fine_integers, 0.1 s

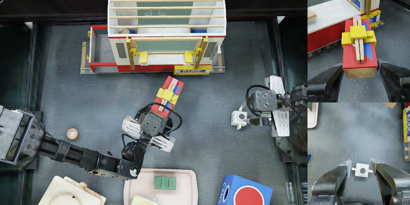R 34 -240 179, 4 59 -80, 100 2 6, 31. L 60 -5 113, 81 -42 -42, -47 -88 -2, 52. Camera -147 20 976, 26 -1 -96, -2 -100 0
3365,-24001,17889,-18400,-19087,-6654,3127,5983,-497,11307,23835,-6129,15355,5153

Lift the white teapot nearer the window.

3421,-24509,18107,-18783,-18542,-5841,3222,7228,-1194,13050,24953,-3888,16087,1017
